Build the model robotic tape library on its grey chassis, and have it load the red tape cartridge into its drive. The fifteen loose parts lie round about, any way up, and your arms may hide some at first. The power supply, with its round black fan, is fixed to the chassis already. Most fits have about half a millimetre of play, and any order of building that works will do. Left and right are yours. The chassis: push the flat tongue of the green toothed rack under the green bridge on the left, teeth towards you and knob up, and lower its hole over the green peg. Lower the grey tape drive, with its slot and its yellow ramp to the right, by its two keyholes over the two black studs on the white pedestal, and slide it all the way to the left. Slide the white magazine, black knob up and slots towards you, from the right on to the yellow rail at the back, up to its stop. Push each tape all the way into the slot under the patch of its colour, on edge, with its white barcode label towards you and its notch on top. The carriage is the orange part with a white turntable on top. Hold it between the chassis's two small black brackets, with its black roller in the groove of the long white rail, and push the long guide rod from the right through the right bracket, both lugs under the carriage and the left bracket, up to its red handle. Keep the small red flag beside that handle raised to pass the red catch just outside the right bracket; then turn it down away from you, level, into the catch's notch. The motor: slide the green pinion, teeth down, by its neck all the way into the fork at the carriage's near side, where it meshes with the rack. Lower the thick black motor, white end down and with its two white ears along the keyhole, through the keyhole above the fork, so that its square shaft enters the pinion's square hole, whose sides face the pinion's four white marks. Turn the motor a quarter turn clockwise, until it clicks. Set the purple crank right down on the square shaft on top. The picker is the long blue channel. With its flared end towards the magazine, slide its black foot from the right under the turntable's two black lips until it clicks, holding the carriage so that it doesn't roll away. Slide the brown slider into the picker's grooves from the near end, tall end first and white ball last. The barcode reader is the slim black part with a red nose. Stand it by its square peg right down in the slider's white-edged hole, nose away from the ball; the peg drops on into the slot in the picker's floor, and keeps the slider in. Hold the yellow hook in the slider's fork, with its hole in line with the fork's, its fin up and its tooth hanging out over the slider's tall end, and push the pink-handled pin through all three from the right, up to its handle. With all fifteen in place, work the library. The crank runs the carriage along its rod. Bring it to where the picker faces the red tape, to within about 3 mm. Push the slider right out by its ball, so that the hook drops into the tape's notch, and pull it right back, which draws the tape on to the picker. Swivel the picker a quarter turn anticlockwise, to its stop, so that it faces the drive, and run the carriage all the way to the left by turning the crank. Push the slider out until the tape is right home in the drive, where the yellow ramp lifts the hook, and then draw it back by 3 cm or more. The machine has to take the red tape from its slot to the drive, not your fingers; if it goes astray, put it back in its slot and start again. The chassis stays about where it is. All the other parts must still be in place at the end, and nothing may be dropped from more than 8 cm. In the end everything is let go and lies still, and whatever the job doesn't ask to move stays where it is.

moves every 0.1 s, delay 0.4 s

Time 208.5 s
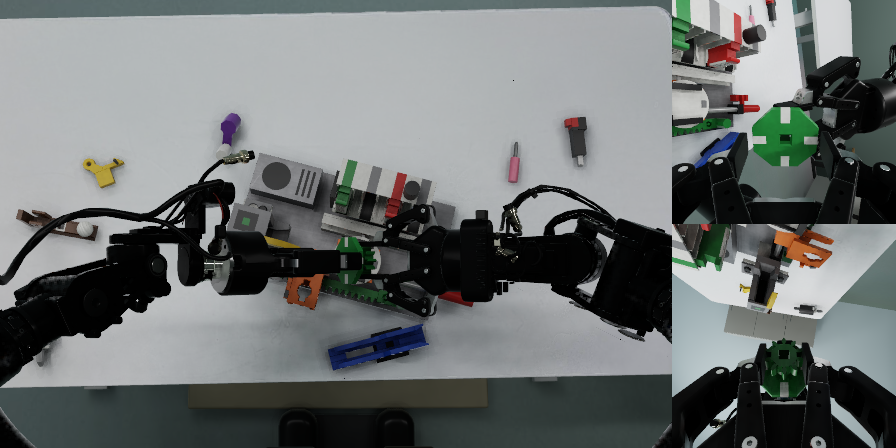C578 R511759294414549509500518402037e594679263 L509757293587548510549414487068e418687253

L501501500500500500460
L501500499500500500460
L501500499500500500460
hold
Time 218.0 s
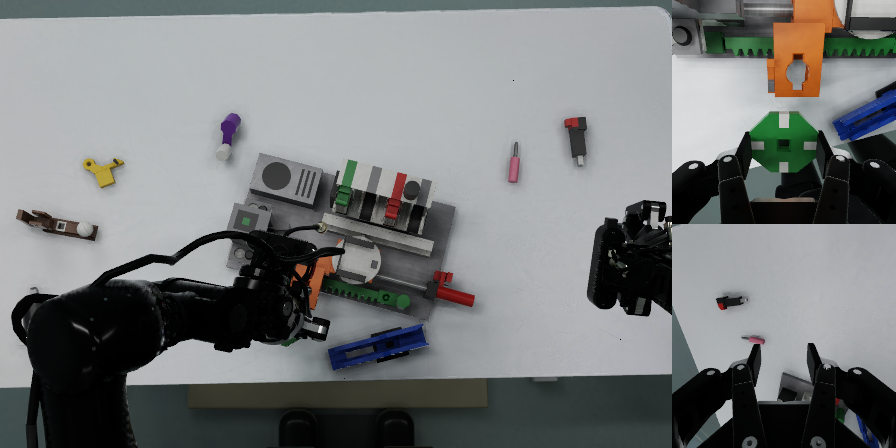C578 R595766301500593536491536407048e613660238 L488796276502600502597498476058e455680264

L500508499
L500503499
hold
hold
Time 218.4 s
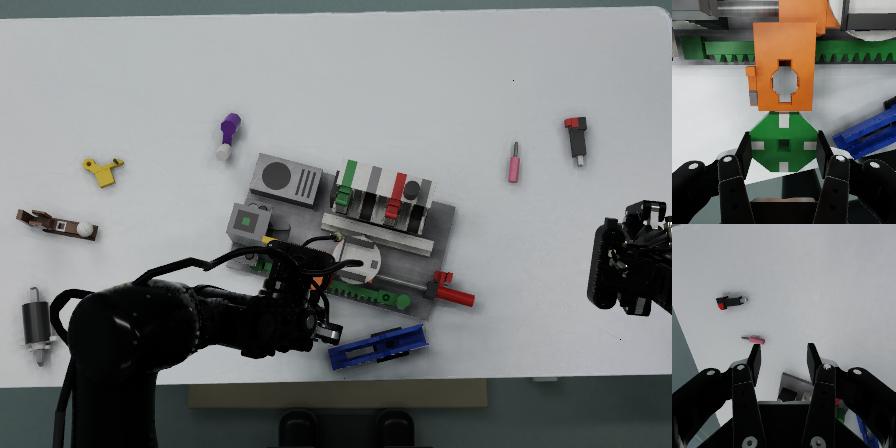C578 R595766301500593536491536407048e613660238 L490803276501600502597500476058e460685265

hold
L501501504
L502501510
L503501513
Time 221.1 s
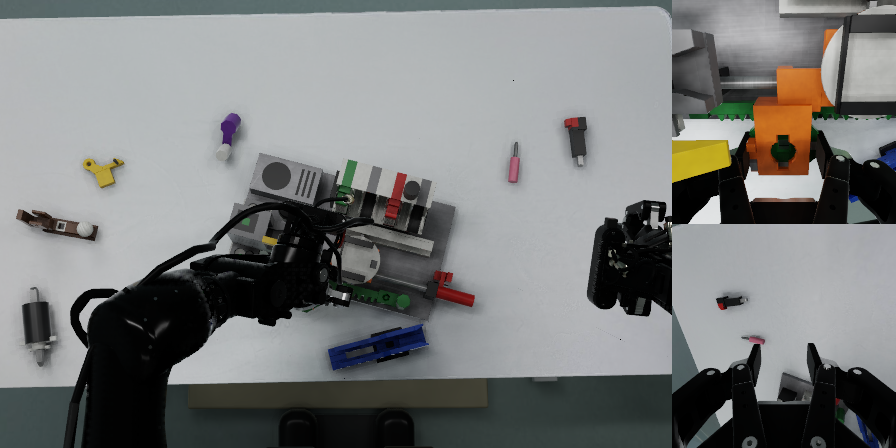C578 R595766301500593536491536407048e613660238 L493804289501600502597500475058e461692266

L500500501501500500515
L500500501501500500512
hold
hold
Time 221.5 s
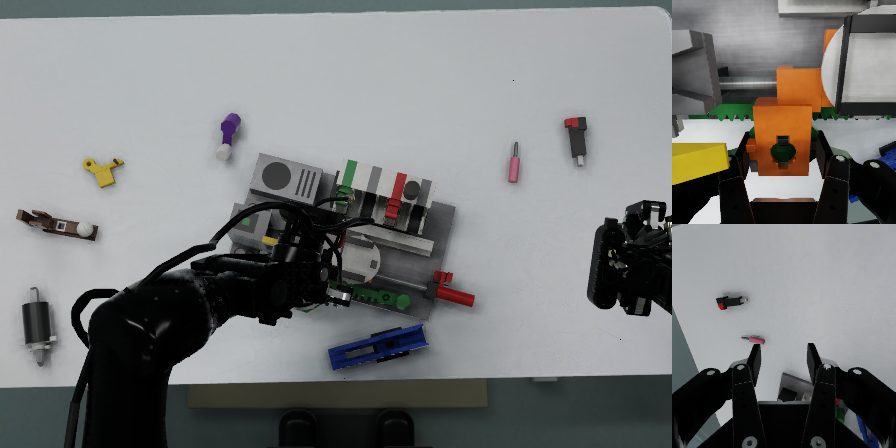C578 R595766301500593536491536407048e613660238 L493804289501600502597500476059e461692266

hold
hold
L500488500
L500477499
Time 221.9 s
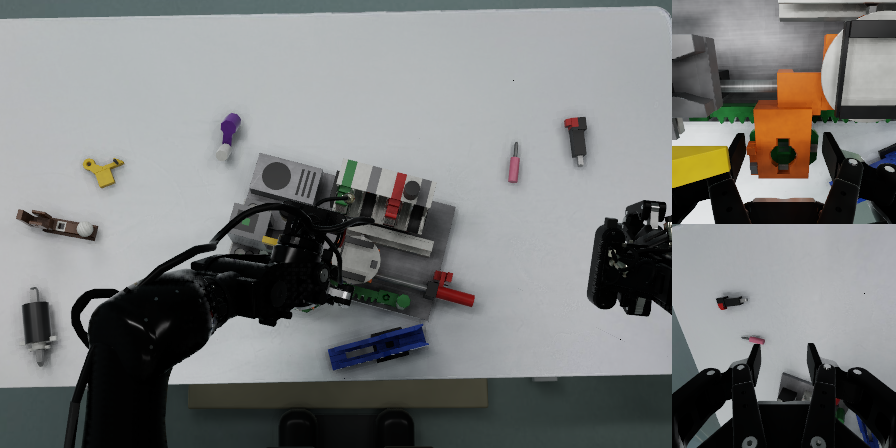C578 R595766301500593536491536407048e613660238 L493804289501600503597500476072e461691266

L500471501
L499471501
L499483502
L500494502
hold
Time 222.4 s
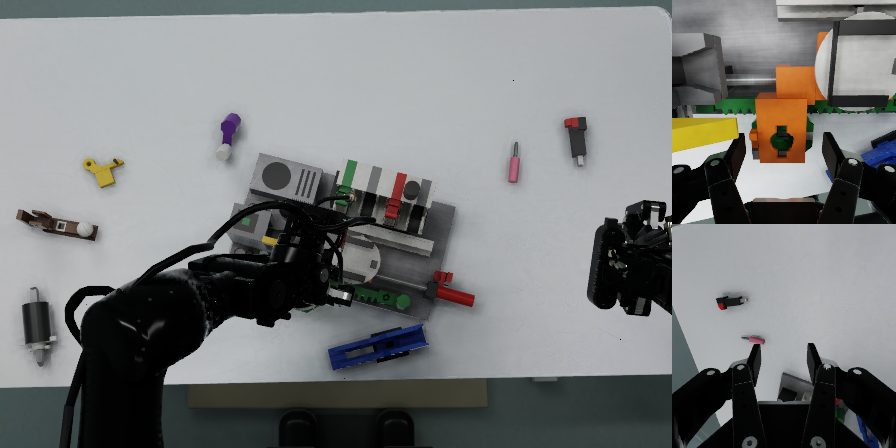C578 R595766301500593536491536407048e613660238 L494797288501600502597500475072e461687265

hold
L492497498500495500507
L484495497500490501507
L470493498502483502500
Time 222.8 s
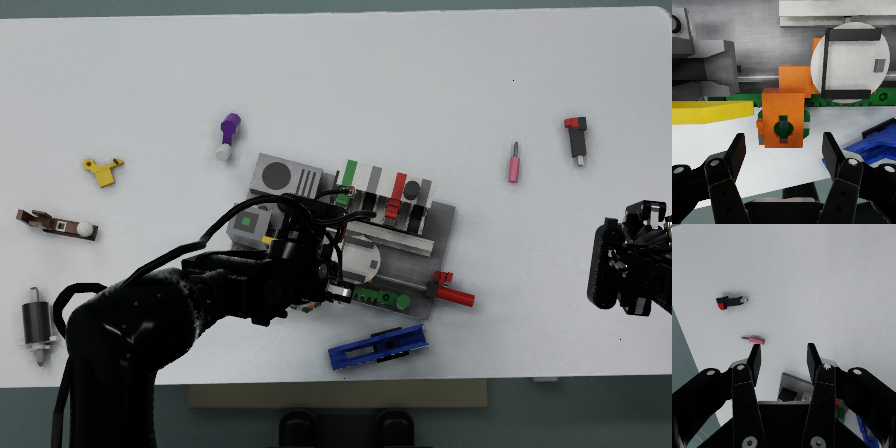C578 R595766301500593536491536407048e613660238 L493793289501600503597500475072e459682264

L461492497503478502500
L456492495502476502500e485479492
L455493495502475502500e489478491
L456492497504475503500
L456493496503474503500
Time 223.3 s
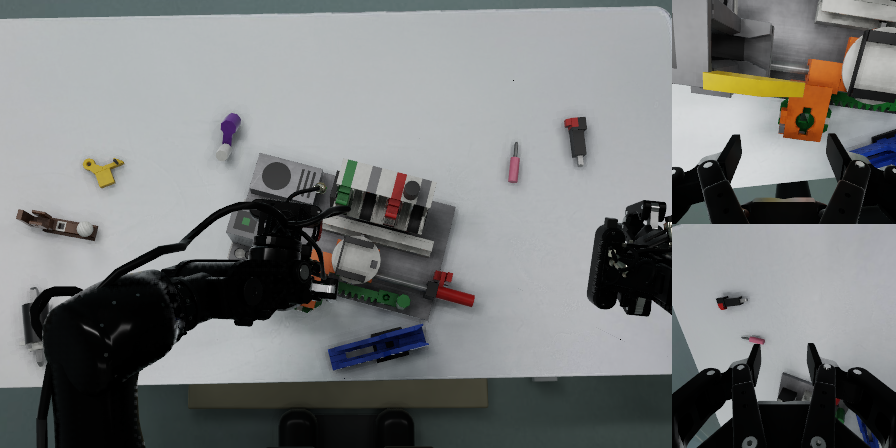C578 R595766301500593536491536407048e613660238 L483791287498600505600502498078e454678263

L455495494502474502500
L455496495503474502500e488489492
L455497494503474502500e491490493
L457497496503475503500
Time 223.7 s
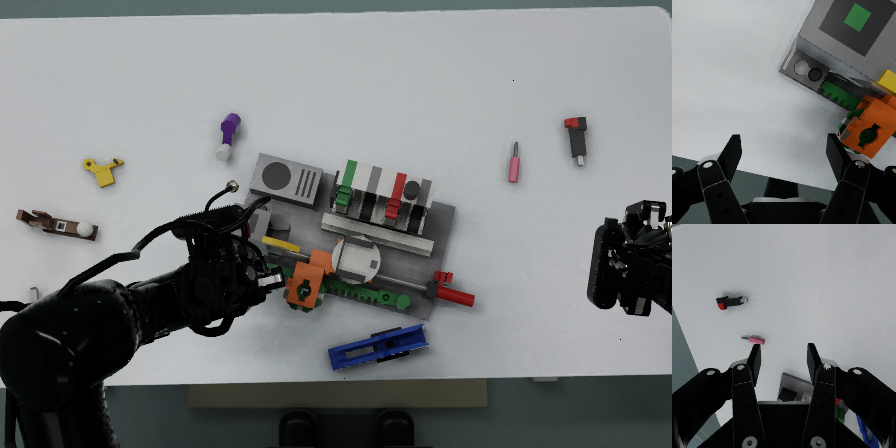C578 R595766301500593536491536407048e613660238 L465788285492599507594505535078e447672260

L457499495503474503500
L456500494503474502500
L456501492502474502500
L455502493502474502500e484501494
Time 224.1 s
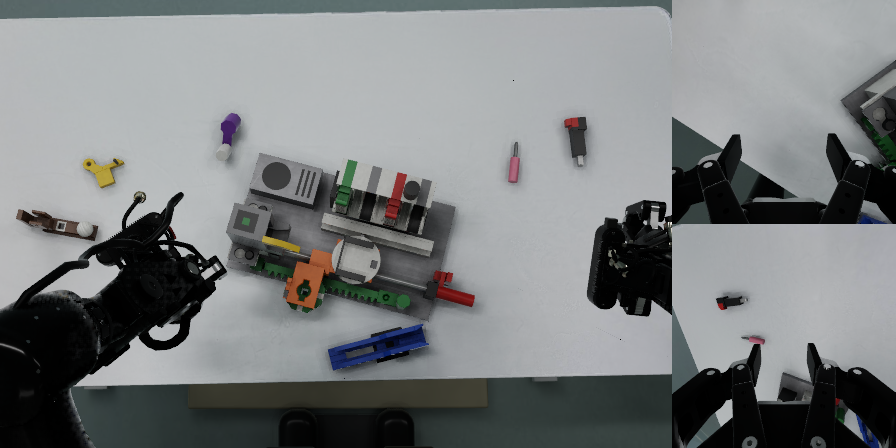C578 R595766301500593536491536407048e613660238 L446787283486599507574505568078e440669257

L454503494503474502500e486503495
L455503496503474503500
L456504495503474503500
L457505494503475502500
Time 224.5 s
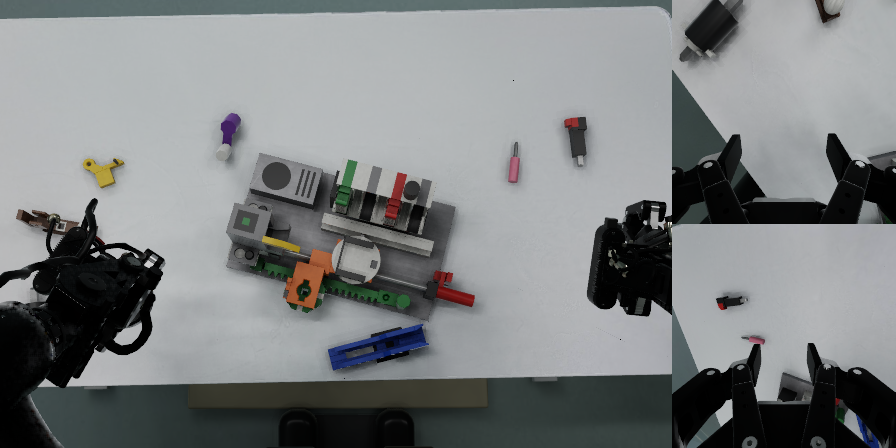C578 R595766301500593536491536407048e613660238 L428787280481598504543505590078e432669255

L461506493502478502500
L465506494501480502500
L472509495501484501500
L475512495501487501500
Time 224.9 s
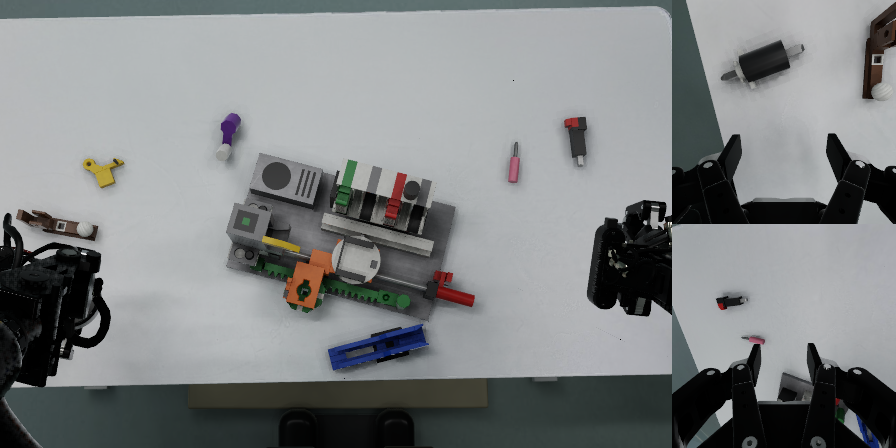C578 R595766301500593536491536407048e613660238 L411789279476597501507501600078e426671253

L484515496500493501500
L492516498e503513507
L498510499e504507506
L499503499
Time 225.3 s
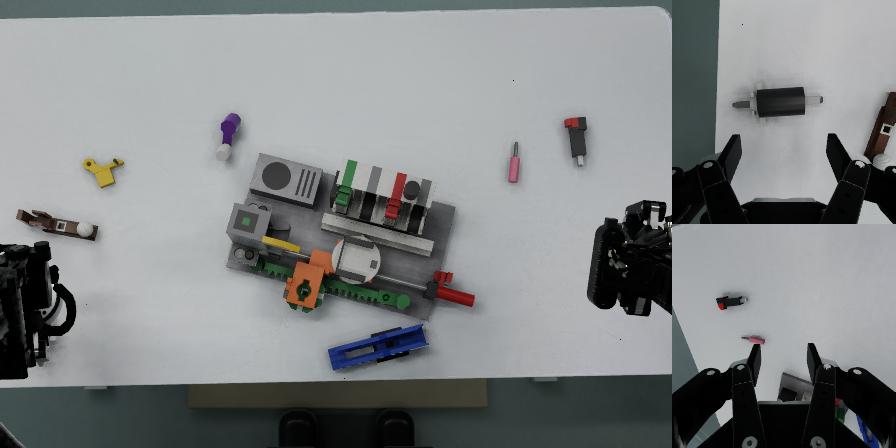C578 R595766301500593536491536407048e613660238 L399792277475597497484499599078e421676252

hold
hold
L497508500
L496514499
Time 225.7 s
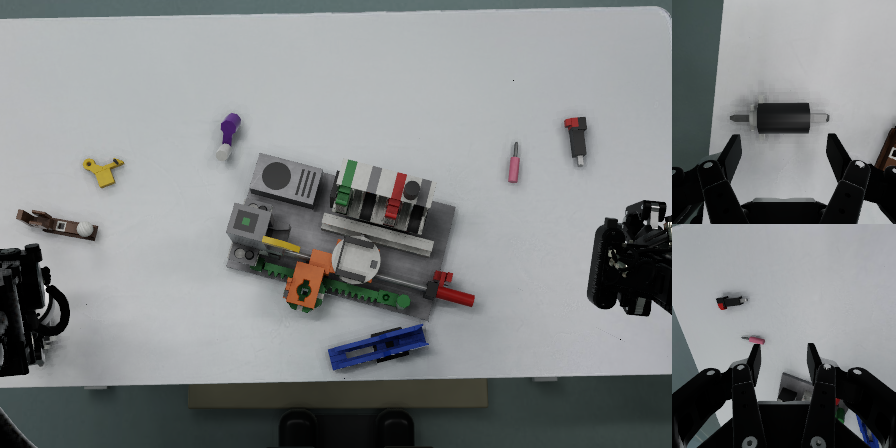C578 R595766301500593536491536407048e613660238 L397796277474597496482499598078e421680253

L497515498
L498513499
L498510499
L499506499
L499506500
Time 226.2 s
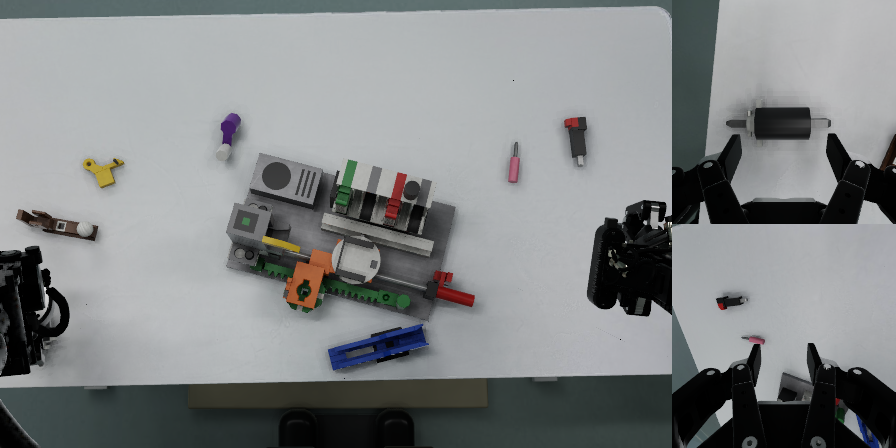C578 R595766301500593536491536407048e613660238 L396800277474597496482499598078e420682254

L499507501
L499508500
L499508500
L500505500
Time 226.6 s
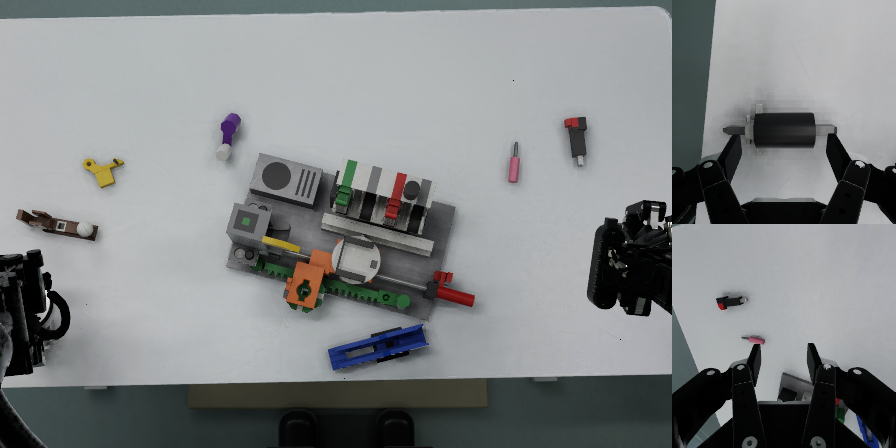C578 R595766301500593536491536407048e613660238 L395803276474597496482499598078e420686255

L500502500500500500460
L501501501501500500460
L501501501501500500460
L501500500500500500460
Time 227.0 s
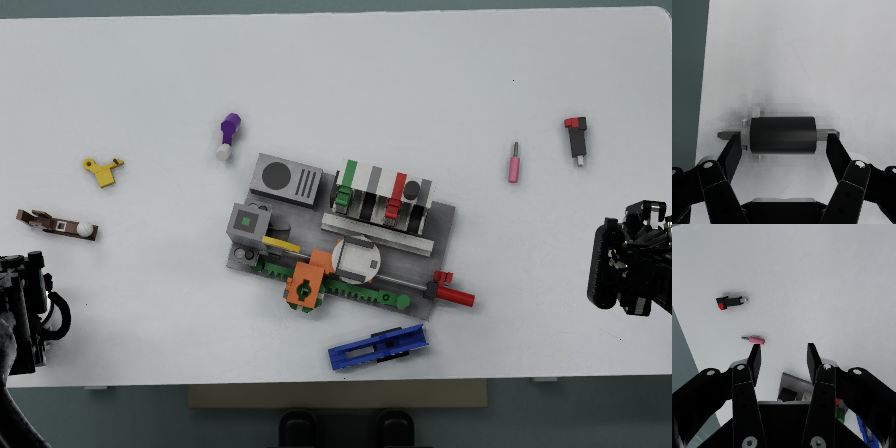C578 R595766301500593536491536407048e613660238 L394805276474596496482499598078e420688255

L501500500500500500460
L501501500500500500460
hold
hold
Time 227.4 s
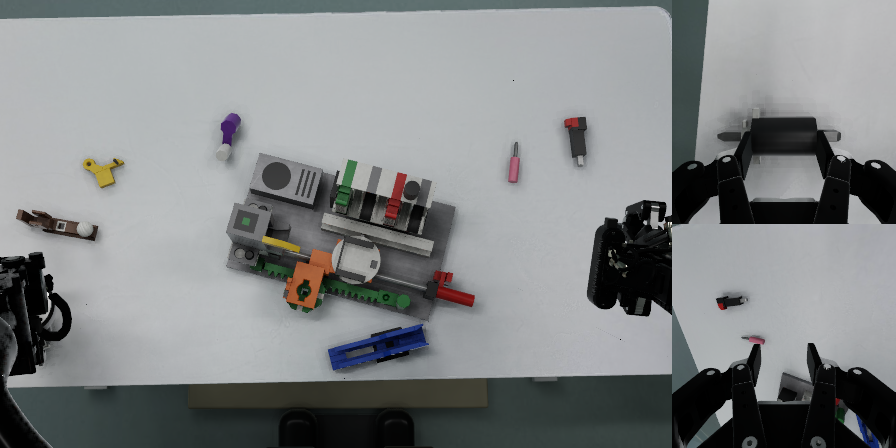C578 R595766301500593536491536407048e613660238 L394806276474596496482499598059e420688255

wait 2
L501490500
L501480500
L498469501
L498464501
L498477502
L498492502
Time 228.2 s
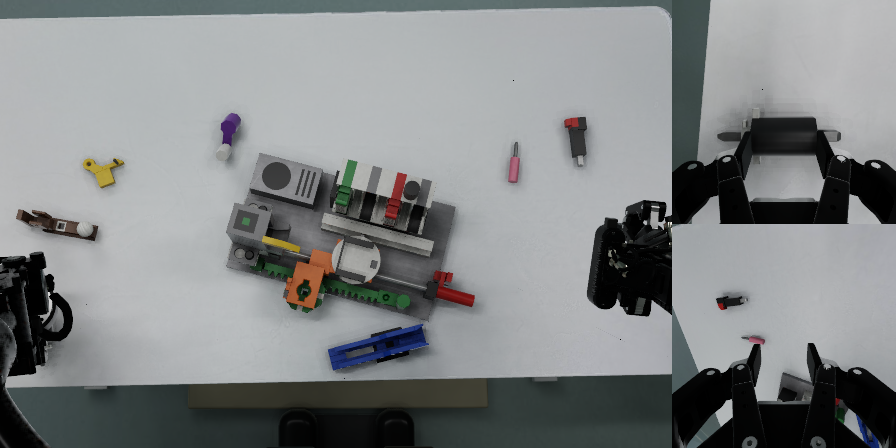C578 R595766301500593536491536407048e613660238 L395802276474597496482499598059e420685255

L498499499
L498499498
L498499498
L499499498
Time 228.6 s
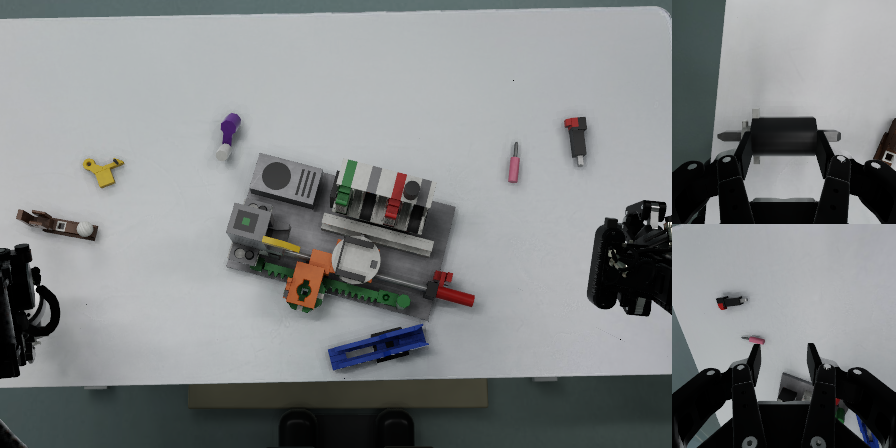C578 R595766301500593536491536407048e613660238 L395793277474597497482498598059e420678252

hold
hold
hold
hold
hold
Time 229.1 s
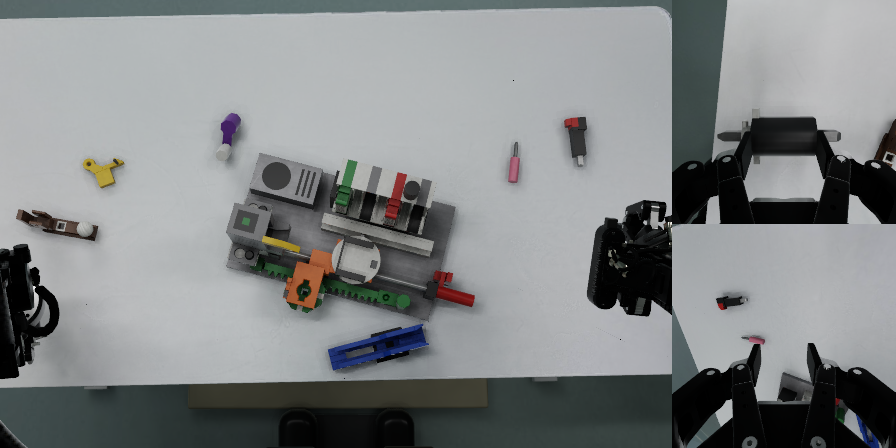C578 R595766301500593536491536407048e613660238 L395793276474597497482499598059e420677252

R492501497500500504500 L507500503501504498490
R484501495499499509500 L515500505501509496490
R471503491498497516500 L529500509502515493490
R463503489498497521500 L538500511502519491490
R460504487498497523500 L544501511503521489490
R459504486497496523500 L547502512504521488490
R459505486496496523500 L549501509504520487490
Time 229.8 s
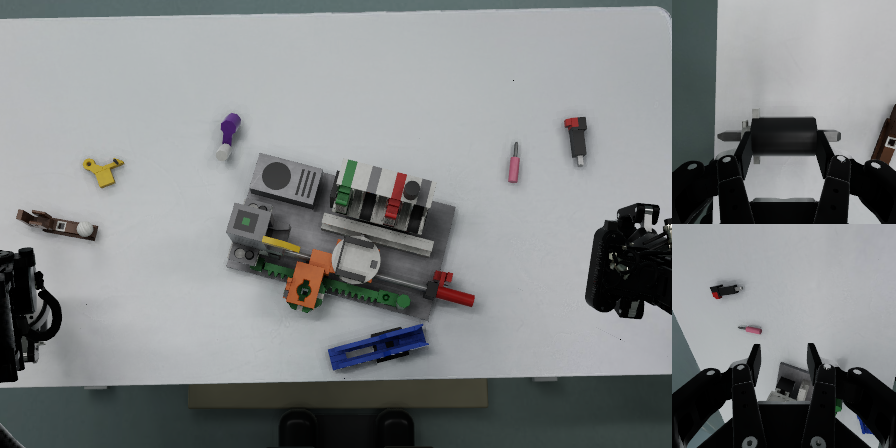C578 R587766299487593535489534406048e615662237 L400793278479598501494498600059e420676251

R459505487497496524500 L549500508505520487490
R460506486497497524500 L550499507506518486490
R460507485496497523500 L551498506506517485490
R459507485496496522500 L550496503506517485490
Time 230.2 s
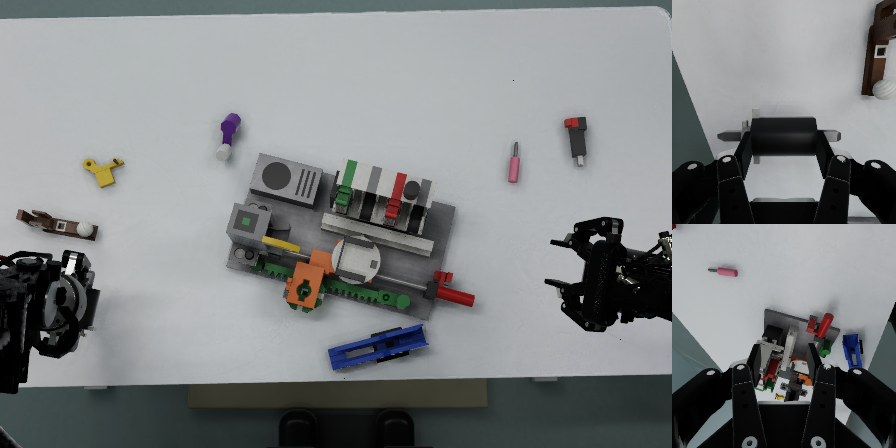C578 R569766294453583530485526405048e619668237 L419794282497600509524492597059e421674251

R459507485496496523500 L550495502506516485490
R460508485496496522500 L550493501507515485490
R461508485496495521500e498547514 L550492501507515485490
R464507486496496519500e502550505 L550490499507514484490
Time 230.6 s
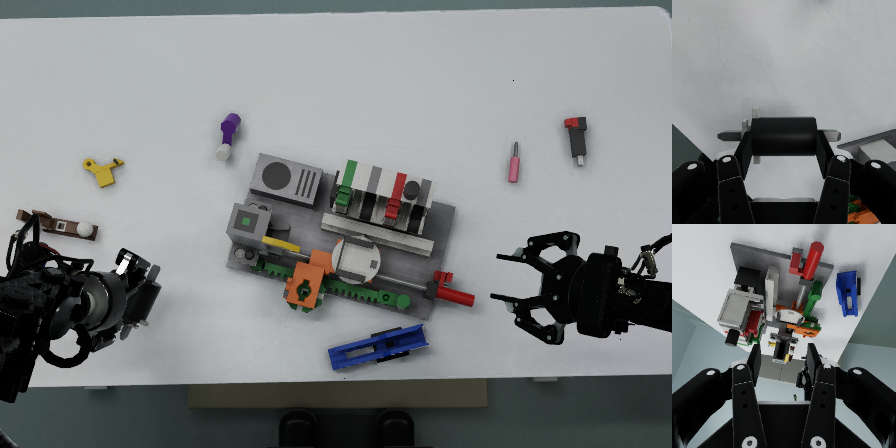C578 R551766289425562524483518403048e620678242 L439793284521597515546476585059e420674251

R470508487496497518500 L550489499508513484490e492513499
R472509490497498511500 L549487498509513483490e492515500
R473510495498500506500 L547485498509512483490
R477506499500499503500e495522501 L546484497510512483490
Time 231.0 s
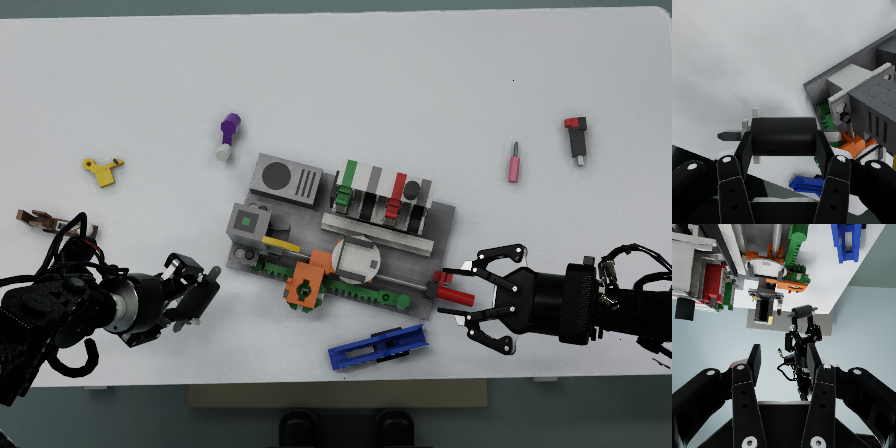C578 R535766285408536518485509402048e618693249 L459790285545587518557456570059e419677251

R482505500e499519497 L547483498511512483490
R492504500 L544483497511511483490
R498502499 L543482497513511483490
L539484498514510484490e495530501
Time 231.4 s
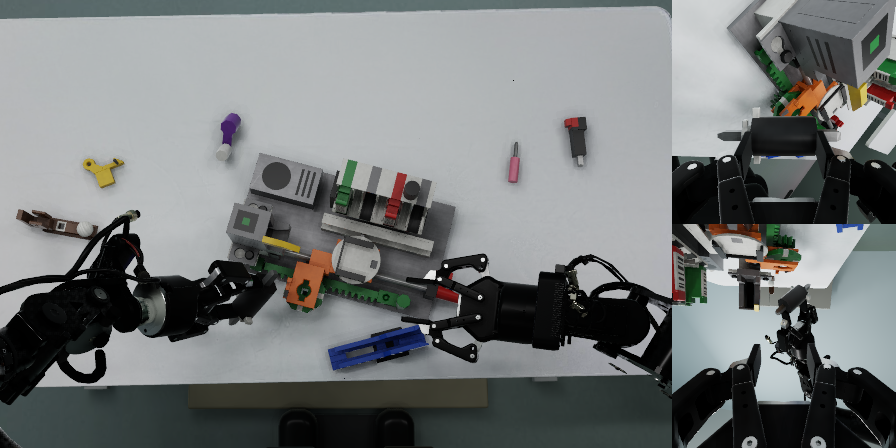C578 R524769283404525515486506401048e617706250 L479783284568571518555434550059e417683252

Re505508492 L538484498515510484490e494534499
Re506510490 L529489500514507486490
R502501501 L525493499513506489490
L521497498513505492490
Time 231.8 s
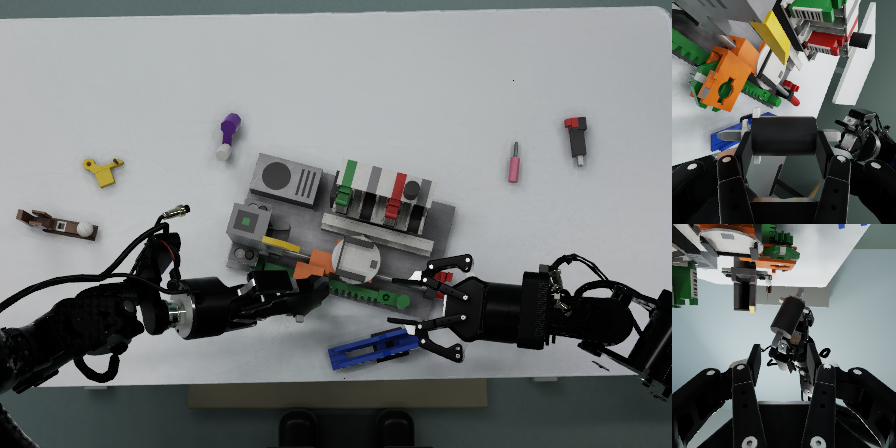C578 R522770283404525515486505401048e617710249 L497776283586548516544414526059e418691254

R500499502 L517500499511503493490e498529495
Re505508492 L512504499508502496490e494528491
Re505509491 L505507500505500498490
L502504500
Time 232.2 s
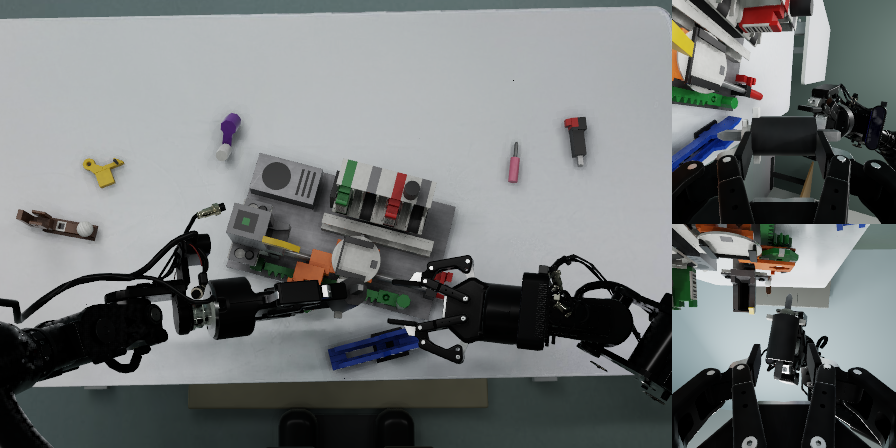C578 R522770283404525515486505401048e618712247 L507772283594530516530405502059e417702254

L503500500
L502499501
L501498501
L501498500
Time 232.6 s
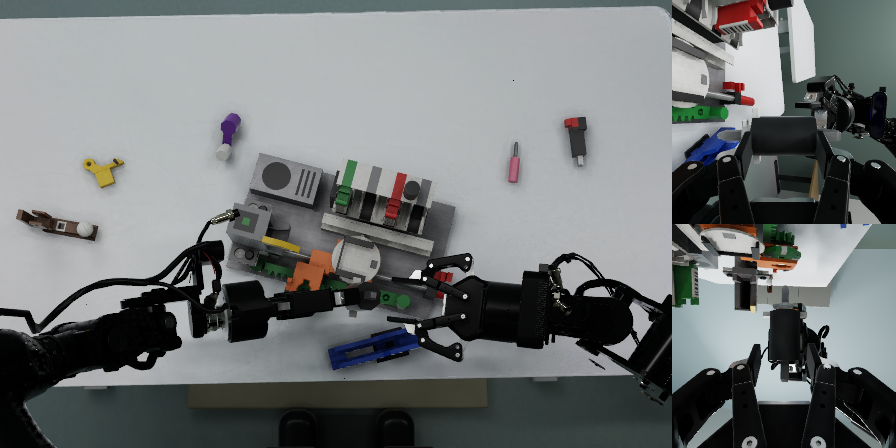C578 R522770283404525515486505401048e619713246 L510774283595525516527404493059e417709253

L502498500
hold
hold
hold
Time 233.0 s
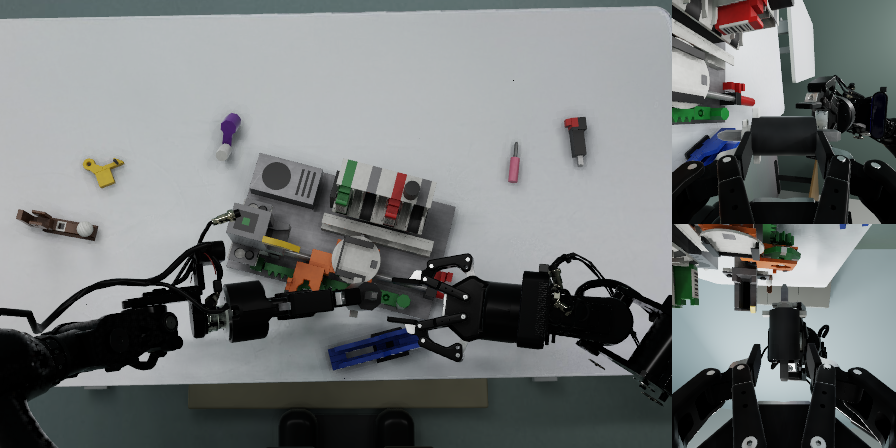C578 R522770283404525515486505401048e619713245 L510774283595525516526404493059e417709253

hold
R491502501
R484504502
R482503501
R485502501
R487502501e495511500
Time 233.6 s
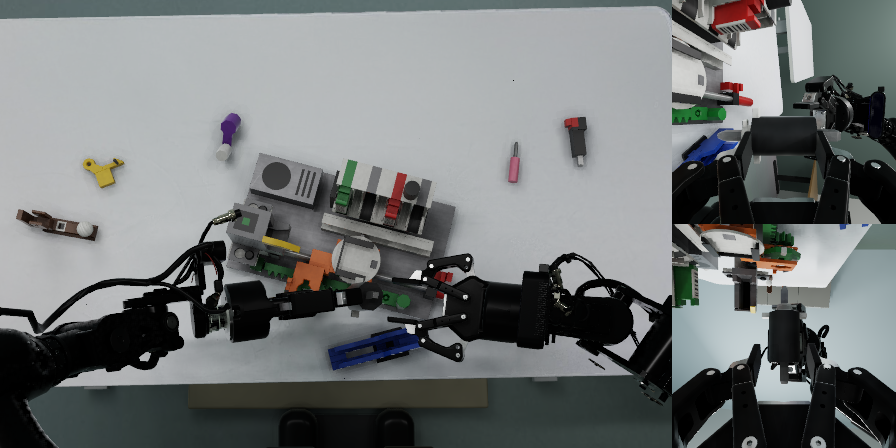C578 R521770283404525515486506401048e618714246 L511774283596525516526404493059e417709253

R489501501e496512498
R491502500
R494501499
R494501500
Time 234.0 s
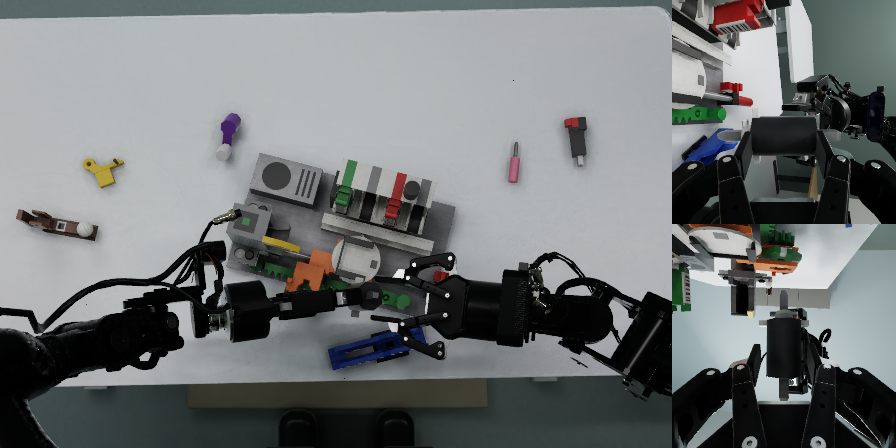C578 R515772284404525515486506401048e616717247 L511774283596525516526404493059e417709253

R493501501
R492501501
R494500500500500501460
R497499500500500501460e499505498
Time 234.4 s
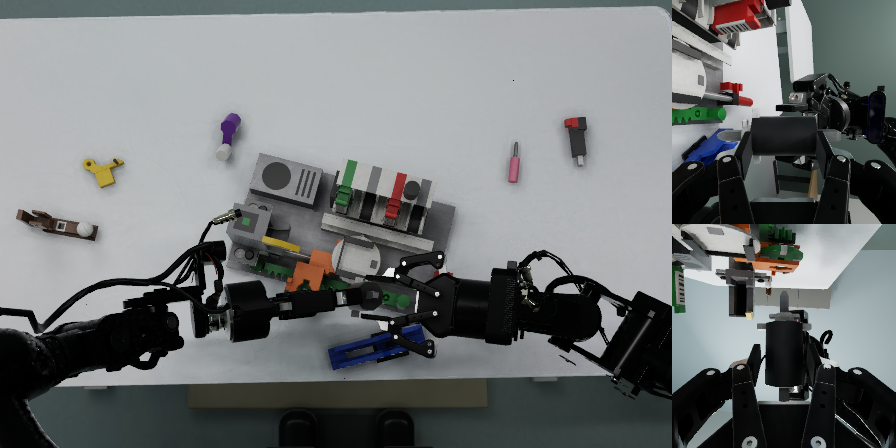C578 R513772284404525515486506401048e615719247 L511774283596525516526404493059e417709253

R498499500500500501464
R499499500500500501464
R499499500500500500464
hold
